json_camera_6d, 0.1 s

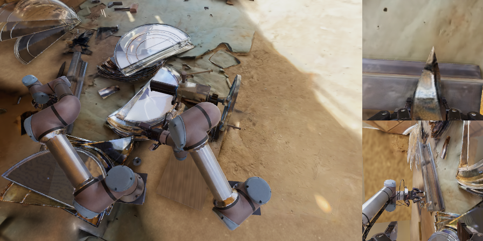R -258 49 1156, -89 -24 39, 19 58 80, 88. L -925 -93 1429, -1 50 87, 12 86 -49, 43. Camera 1357, 2 -50 -87
{"right": {"position": [-0.258, 0.049, 1.156], "rotation": [0.415, -0.780, 0.468, 0.188, 0.577, 0.795], "gripper": 0.088}, "left": {"position": [-0.925, -0.093, 1.429], "rotation": [0.993, -0.096, 0.071, 0.118, 0.862, -0.494], "gripper": 0.043}}

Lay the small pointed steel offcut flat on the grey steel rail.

{"right": {"position": [-0.258, 0.049, 1.156], "rotation": [0.415, -0.781, 0.467, 0.189, 0.577, 0.795], "gripper": 0.087}, "left": {"position": [-0.926, -0.092, 1.429], "rotation": [0.993, -0.094, 0.071, 0.116, 0.862, -0.493], "gripper": 0.009}}
